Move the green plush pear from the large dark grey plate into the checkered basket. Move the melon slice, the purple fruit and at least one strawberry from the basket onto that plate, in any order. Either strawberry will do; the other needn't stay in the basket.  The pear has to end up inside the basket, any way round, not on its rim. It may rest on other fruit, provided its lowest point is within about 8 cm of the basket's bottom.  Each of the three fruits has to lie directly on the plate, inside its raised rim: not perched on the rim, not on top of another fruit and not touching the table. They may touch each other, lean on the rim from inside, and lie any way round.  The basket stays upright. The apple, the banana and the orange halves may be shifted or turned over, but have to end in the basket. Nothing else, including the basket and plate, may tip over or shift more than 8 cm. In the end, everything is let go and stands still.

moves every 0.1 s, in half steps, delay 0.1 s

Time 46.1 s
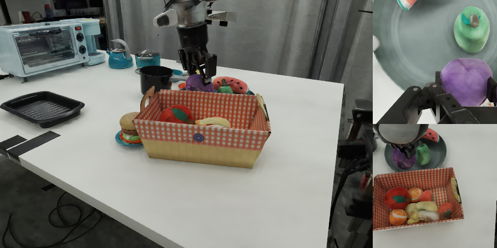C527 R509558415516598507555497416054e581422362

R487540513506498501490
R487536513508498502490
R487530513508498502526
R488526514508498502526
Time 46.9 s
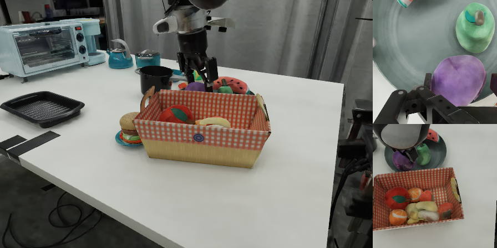C527 R509561415517598507555497417079e580424363

R489520512508500502500
R490518511506500501500
R493514505
R494508504
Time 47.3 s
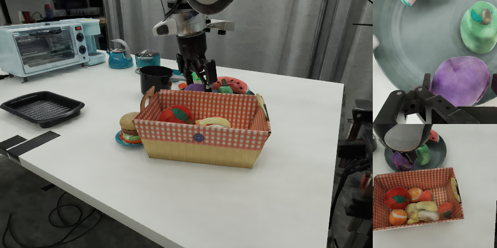C527 R509562416516598509555499417080e580424363

R495502502
R497498501
hold
hold
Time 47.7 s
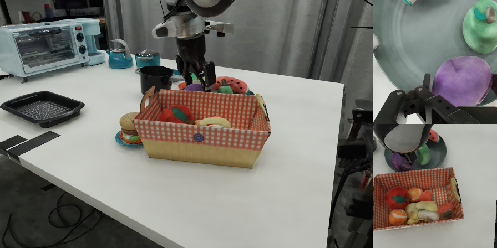C527 R508563416516598510555499417080e579425364

hold
hold
hold
hold
hold
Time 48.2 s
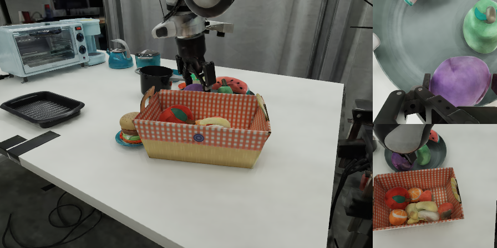C527 R508563416516598510555500417080e579425364

hold
hold
hold
R500466500
R500434500
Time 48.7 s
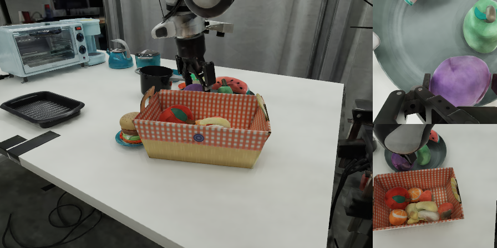C527 R508563416516598511555500417080e579425363

R502398496497490501500
R509372491494482499500
R516372472490468497500
R523382455486458497500
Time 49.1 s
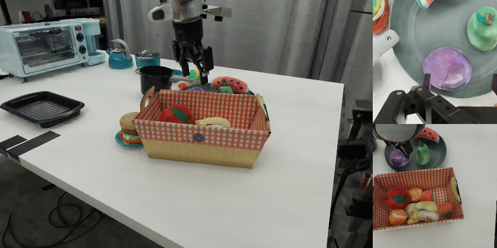C527 R506554418514598513557502418080e581422362

R532410431483452498484
R538432416480448499484
R542458398480450499487
R546472387480452499500
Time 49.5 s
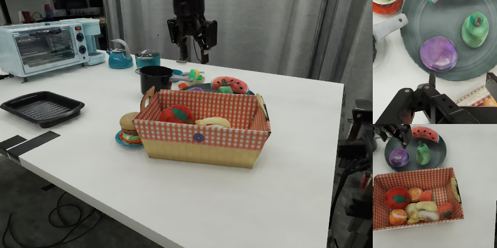C527 R505538412511599512575499434066e589413357

R542482403485462499500
R541488402486462502500
R539490401485462504500
R536492411487464504500
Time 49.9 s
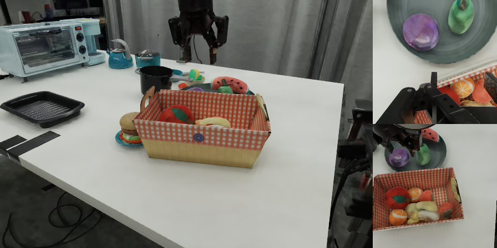C527 R508536399511599509587495450064e594408353

R536496406487464504500
R537498404487464504500
R536500411487466503500
R535508421487466503500
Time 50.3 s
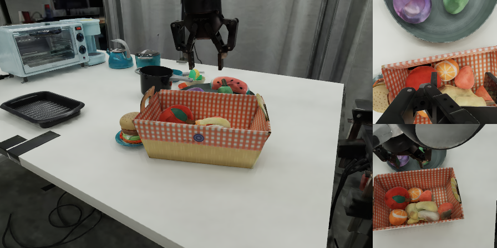C527 R510537386509599506594493466064e597405349

R532514438487466503500
R528518449489468504500
R525516459489474504500
R522514471489478504500
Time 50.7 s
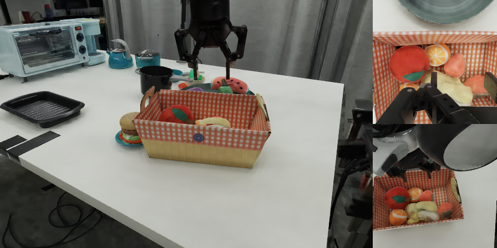C527 R513540377508600504598493481064e598403347

R520512479492482503500
R516512486492484503500
R513516487492484503500
R513518487492484503500
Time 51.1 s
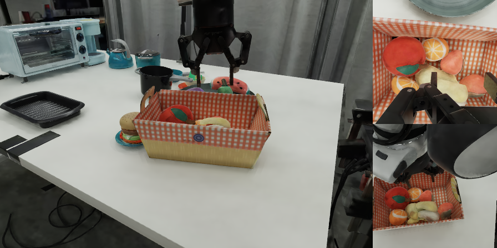C527 R514542375508600503599493489064e598403347

R512520486492486503500
R511518488492488503500
R508512488492492503500
R507508490493494501500
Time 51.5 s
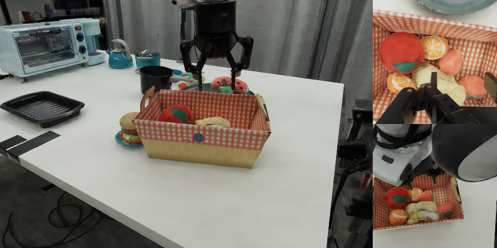C527 R515545374507600502600493495064e598404348

R506504492493496501500
R506504492495496502500
R506502492495496502500
R506502492495496502500
R506502492495496502500
R506502492495496502500
R506502492495496502500
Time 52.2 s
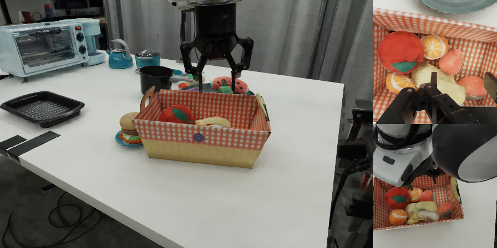C527 R515545374507600502600493496064e598404348

R506502492495498502500
R504502496
R504500497
hold
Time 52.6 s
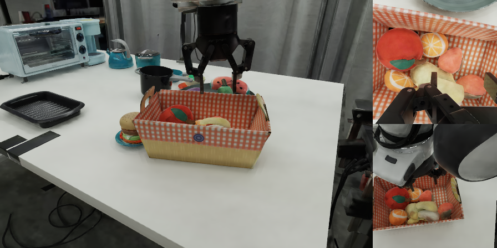C527 R515546374507600500600493497064e598404349

R502498496
R502498496
hold
hold
hold
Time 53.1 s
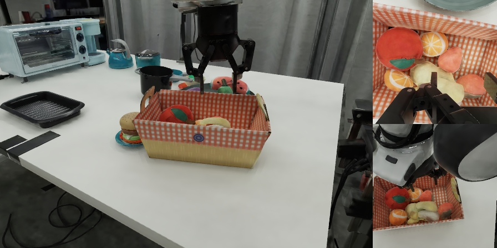C527 R515546373506600500600494497064e598404349

hold
R503526499499502502500
R501554498500506504500
R502582496500508504500
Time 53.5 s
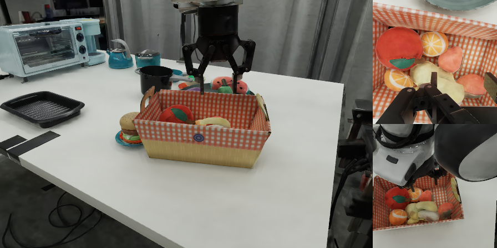C527 R516546373505600499600495497064e598404349

R503604499502512505500
R501592503503510504500
R498582504504508502500
R496572504503504499500
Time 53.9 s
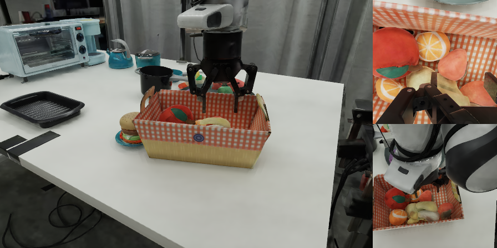C527 R517558372502600498600498493064e593408353

R492562503
R491556504
R488542505505502498460
R486528506505502498460
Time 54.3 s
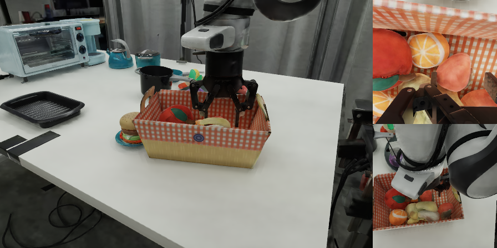C527 R518566372501600497600499493063e589412356

R485518508505502498460
R487512509505502498460
R487510509505502498460
R487510509506502496460
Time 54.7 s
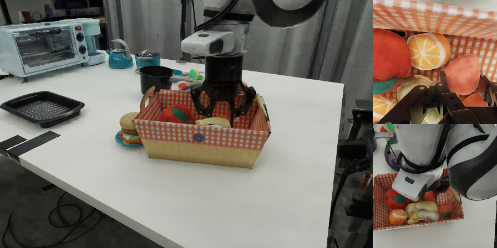C527 R518567372501600497600499492043e588413357

R488510510506502496460
R489510508506502496460
R489512508506502496490
R489512508506502496490
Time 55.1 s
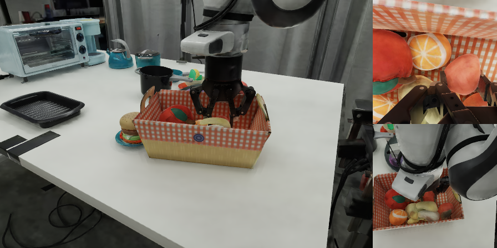C527 R517567372501600497600499492043e588413357

R489510508505502498490
R489510508
R488492510
R487472509
R485440512504502496490
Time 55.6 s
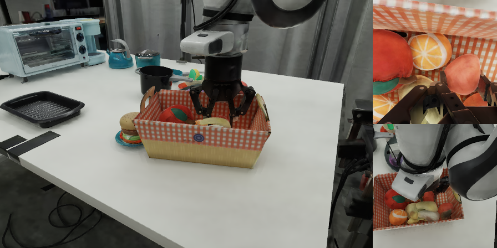C527 R517567372500600497600499492043e588413356

R485412512504502496490
R488382514503502495490
R490364515
R496368516
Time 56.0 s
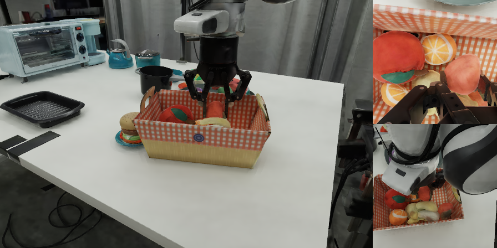C527 R514557373500600499600500491043e593408353

R500380513
R503422508
R503456504
R504484500
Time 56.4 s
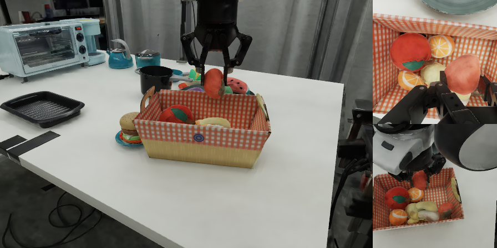C527 R513540375500600500600500491043e601402348

R504498500
hold
hold
hold
hold
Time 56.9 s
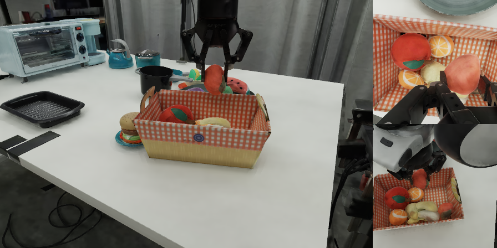C527 R513539376500600500600500491043e602401347

hold
R496498500
R493498501
R493498528
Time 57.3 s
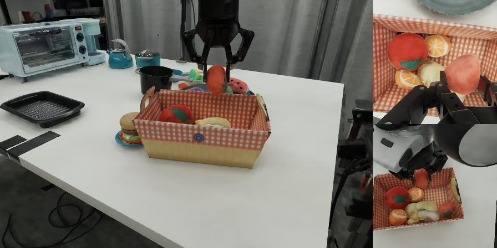C527 R514539375502600499600498491043e602401347

R493500555
R493502581500498500490
R492506599
R492508604
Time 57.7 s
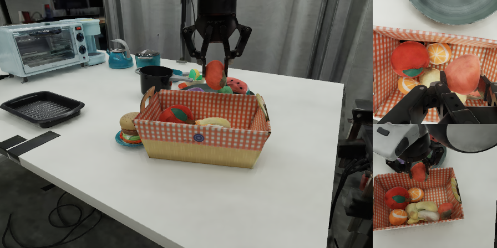C527 R514538382502600499600498492042e602402349

R491510603500498500490
R489510602
R487510601
R486510603502496501490
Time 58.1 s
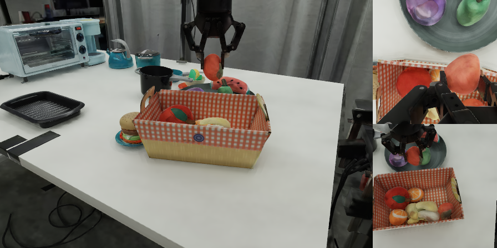C527 R514538397501600499600499492042e601404355

R487512605
R488512604
R490514605
R489516606
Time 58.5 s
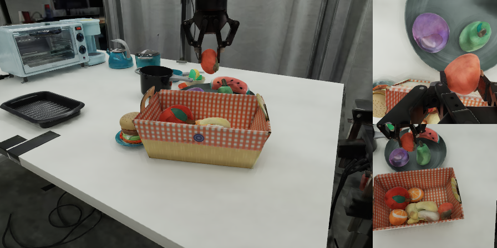C527 R514538411500600499600500493042e599407360

R489518606501496498490
R489540597
R489562589
R488578577503496499490
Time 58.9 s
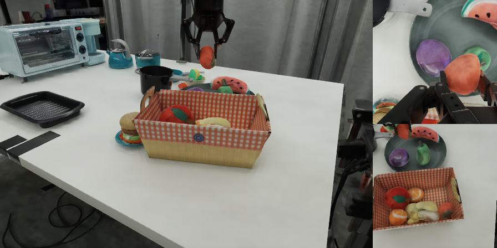C527 R514539425499600499600500494042e597412367

R488594555
R486602540
R486602527
R487580521506498501490
